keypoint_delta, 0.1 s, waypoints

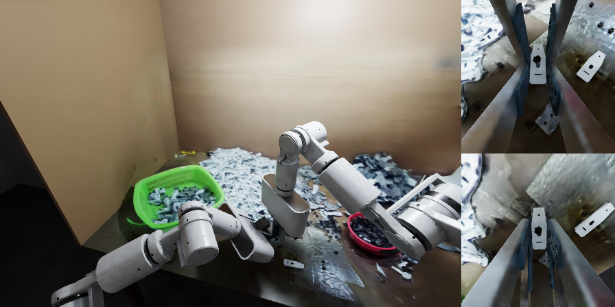R 132 556 433, 1 100 -1, 42 -1 -91, 19. L 109 561 421, 61 72 32, 45 2 -89, 19. Base. Camera 590, -1 52 86, 100 2 0

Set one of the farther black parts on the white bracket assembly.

R500500499500499503500500503 L504493501499500504504500495 B500500500
